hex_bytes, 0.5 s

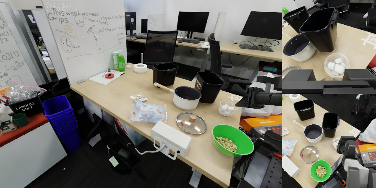R 537 421 531, -27 52 81, 95 25 17, 18. Camera 532, 1 55 83, 100 -1 0

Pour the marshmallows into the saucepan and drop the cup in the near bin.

863A0C7D5795817903C05
